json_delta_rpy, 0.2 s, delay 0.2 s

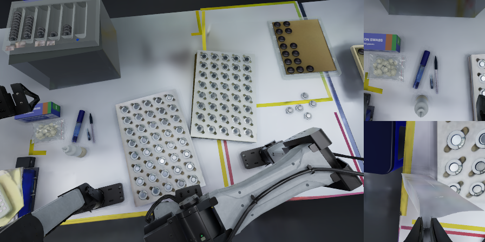R -79 3 174, -1 3 -100, 100 0 -1, 8. L 280 379 319, 47 -1 -88, -1 -100 1, 98. Camera 3 2 743, 28 -6 -96, -24 -97 -1

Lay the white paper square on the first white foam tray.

{"right": {"position": {"x": 3.7, "y": 18.7, "z": -24.3}, "rotation": {"roll": 0.2, "pitch": -0.2, "yaw": -0.1}, "grip": 0.00}}
